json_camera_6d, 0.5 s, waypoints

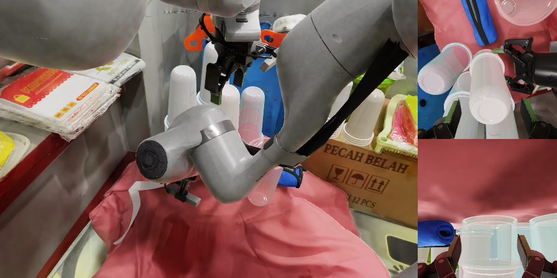R 20 38 891, 34 1 94, -88 -34 33, 81. L 43 -104 781, -4 74 68, -60 53 -60, 86. Camera 668, 3 -73 -68
{"right": {"position": [0.020, 0.038, 0.891], "rotation": [-0.325, 0.940, 0.106, -0.881, -0.341, 0.328], "gripper": 0.081}, "left": {"position": [0.043, -0.104, 0.781], "rotation": [0.800, 0.427, -0.421, -0.599, 0.525, -0.605], "gripper": 0.086}}

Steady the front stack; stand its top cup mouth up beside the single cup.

{"right": {"position": [0.019, 0.040, 0.891], "rotation": [-0.326, 0.940, 0.101, -0.881, -0.340, 0.328], "gripper": 0.077}, "left": {"position": [0.043, -0.099, 0.788], "rotation": [0.800, 0.428, -0.420, -0.599, 0.526, -0.604], "gripper": 0.065}}
